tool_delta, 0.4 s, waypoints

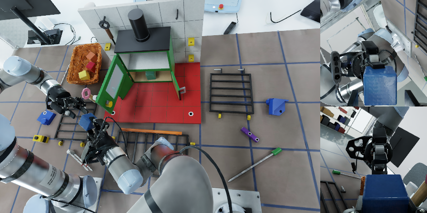R -396 626 207, -68 11 73, 56 -57 61, 50. L -447 621 250, 77 11 -63, 29 81 50, 61. Camera 895, -15 91 38, 99 16 0

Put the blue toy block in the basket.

R500500500500500500460 L500499553500501500499
